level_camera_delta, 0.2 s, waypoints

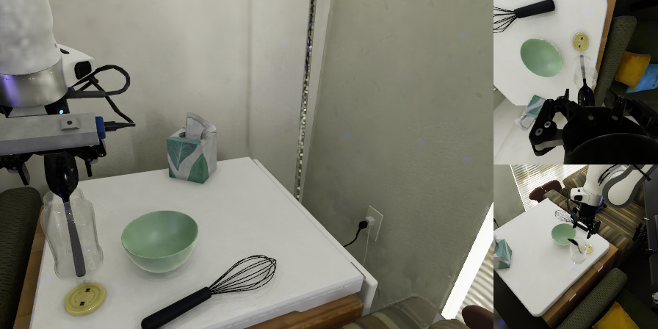R -296 276 469, -13 95 29, -92 -1 -38, 88. Camera 492, 2 45 89, 100 -4 0

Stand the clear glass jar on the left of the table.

R495536514500499499500
